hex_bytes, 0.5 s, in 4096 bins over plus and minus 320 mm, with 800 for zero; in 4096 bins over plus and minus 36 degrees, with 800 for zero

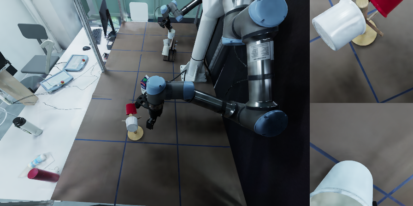R 205 890 1802, 33 91 25, -60 0 80, 9. L 5 695 353, -1 100 -3, 46 4 89, 88. Camera 1020, 1 82 57, 100 -1 0

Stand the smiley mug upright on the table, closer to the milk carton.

888863670800800800FE7830984660811828B2B001
